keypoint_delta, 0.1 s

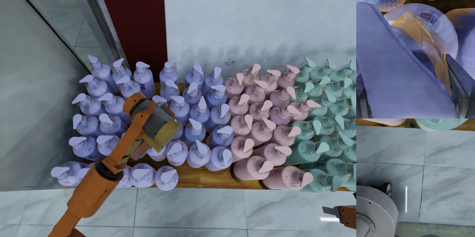R 475 520 -70, -4 100 2, 100 4 3, 84. L -70 554 130, 0 100 0, 70 0 72, 31. Camera 750, 2 93 36, 100 -2 0

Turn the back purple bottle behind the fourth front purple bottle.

R500500500500500499500500499 L498500501506499479493499521
